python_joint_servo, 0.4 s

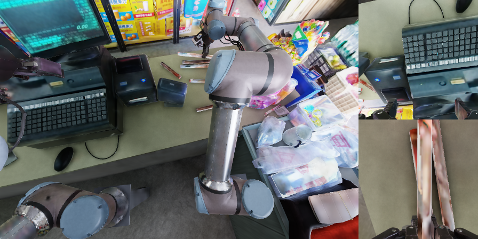R joints 83 -40 58 -108 -90 -88, 810 -252 57, 1 0 -100, -99 16 -1, 22. L joints 71 -126 111 -103 -82 -16, 377 331 421, 48 -1 -88, 1 100 -1, 87. Camera 77 2 761, 38 -7 -92, -9 -100 4
right.servo_j([1.441, -0.698, 1.009, -1.882, -1.577, -1.529])
right.gripper.move(0.022)
left.servo_j([1.238, -2.195, 1.942, -1.790, -1.429, -0.274])
left.gripper.move(0.087)

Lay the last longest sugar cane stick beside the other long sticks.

right.servo_j([1.431, -0.599, 0.862, -1.832, -1.577, -1.691])
right.gripper.move(0.000)
